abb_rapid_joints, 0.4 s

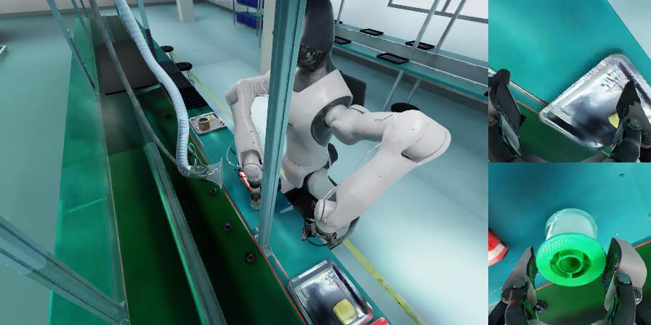R joints -161 107 133 -77 -32 -44 15, 305 96 84, -12 7 -99, 53 85 -1, 71. L joints -68 -35 111 -116 104 -25 25, 218 420 136, -13 -12 -98, -70 71 0, 99. Camera 693 667 985, -35 -64 -69, -88 48 0
T_ROB_R: MoveAbsJ [-161.2,106.6,132.9,-76.6,-32.4,-44.2,14.9], vmax, fine, tool0;
T_ROB_R: g_MoveTo 71.0;
T_ROB_L: MoveAbsJ [-68.2,-35.0,111.0,-115.6,103.5,-24.6,24.7], vmax, fine, tool0;
T_ROB_L: g_MoveTo 99.4;

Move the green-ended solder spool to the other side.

T_ROB_R: MoveAbsJ [-153.8,104.5,136.4,-80.7,-28.6,-46.7,15.6], vmax, fine, tool0;
T_ROB_R: g_MoveTo 49.9;
T_ROB_L: g_MoveTo 100.2;
